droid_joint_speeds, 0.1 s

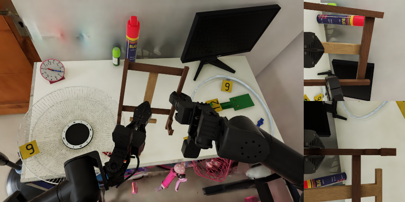R joints -41 -74 40 -132 58 -22 73, 502 -254 242, 76 -6 -65, 14 99 7, 14. L joints -27 21 -57 -123 46 27 49, 469 -132 243, 88 -45 -19, -43 -89 11, 0. Camera 158 -11 893, 44 -20 -87, -15 -98 14

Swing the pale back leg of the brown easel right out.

[0.04, -0.04, 0.04, -0.17, 0.31, 0.03, 0.07, 1.00, 0.00, 0.00, 0.00, 0.00, 0.00, -0.01, -0.01, 1.00]
